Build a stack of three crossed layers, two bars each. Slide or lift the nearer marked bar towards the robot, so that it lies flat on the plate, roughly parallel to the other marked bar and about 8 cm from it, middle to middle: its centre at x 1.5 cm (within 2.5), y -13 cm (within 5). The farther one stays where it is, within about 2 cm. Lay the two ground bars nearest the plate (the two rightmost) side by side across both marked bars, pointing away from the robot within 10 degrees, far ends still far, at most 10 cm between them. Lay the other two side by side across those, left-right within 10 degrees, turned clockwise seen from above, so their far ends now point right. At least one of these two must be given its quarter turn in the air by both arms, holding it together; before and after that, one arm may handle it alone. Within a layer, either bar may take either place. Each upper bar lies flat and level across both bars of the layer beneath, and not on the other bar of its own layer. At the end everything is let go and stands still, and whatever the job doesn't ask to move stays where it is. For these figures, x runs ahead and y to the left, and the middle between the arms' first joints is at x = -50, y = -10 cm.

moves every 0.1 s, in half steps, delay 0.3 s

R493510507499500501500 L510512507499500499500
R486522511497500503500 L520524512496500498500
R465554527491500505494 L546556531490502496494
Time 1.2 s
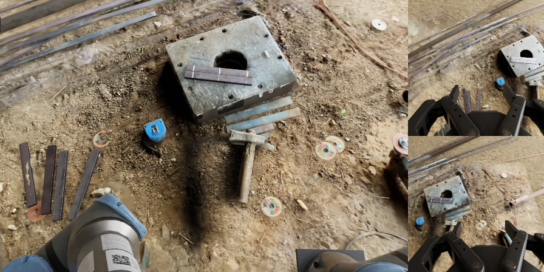C567 R591581328500588548600501499087 L413582330501587549600501496087

R451576538487500507494 L565578543486504494494
R432602554483502508489 L589604559482506492489
R425612558481502509495 L595612562480506491494
R419620563481502512490 L602618566480504491490
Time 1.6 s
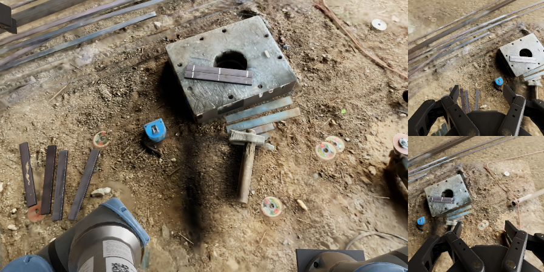C567 R588587331498589545600503499084 L418588333502589545600500496085

R421620562481500512495 L600618565480504491494
R421620562483500511489 L600618565479504492489
R419622560481500509494 L599620563478506491494
R421620562480502511489 L600618565479506490489
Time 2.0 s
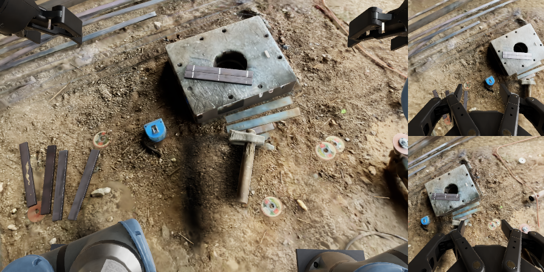C567 R574607341493593535600509497073 L435608344509593534600493493074

R421620562480502511495 L599616566480506491494
R421618562480502511490 L600616568480504491489
R421620562483500511494 L602616566480504491494
R421618562481500512489 L602616566480504491490
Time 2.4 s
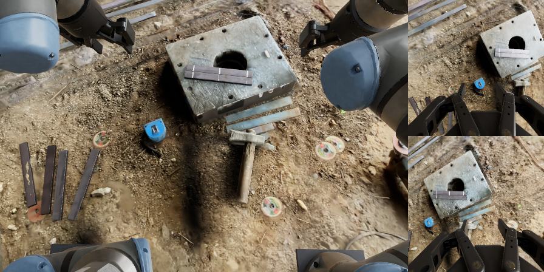C567 R560629352486596524599515495062 L453629356515597521599487490063

R421618562481500512494 L600616565480506491495
R426608556481502509491 L593610560482506492491
R434598552486502508500 L586600556482504492495
R454568536489502505495 L561570541487502495494
